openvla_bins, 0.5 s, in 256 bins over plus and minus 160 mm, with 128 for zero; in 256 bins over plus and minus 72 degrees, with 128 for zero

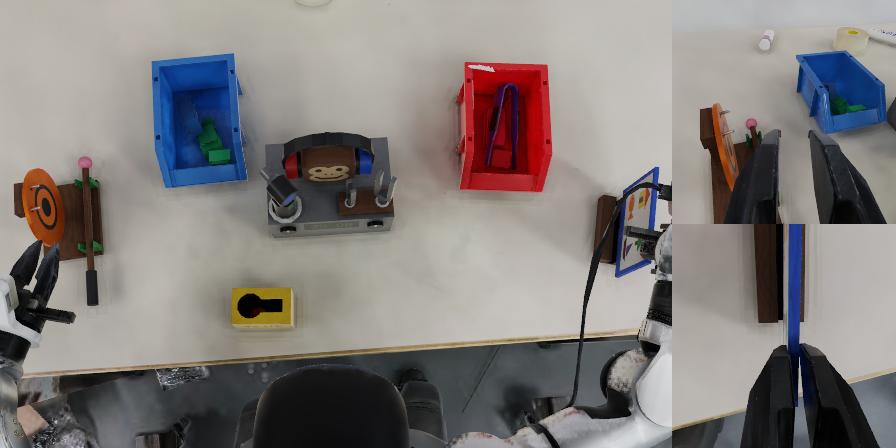R 394 34 827, 6 0 100, 98 20 -6, 5. L -336 30 754, 17 -85 49, 99 16 -6, 16. Camera 922, 0 -26 -97

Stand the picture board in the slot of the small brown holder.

128 129 129 129 128 128 0 128 128 128 128 128 128 54
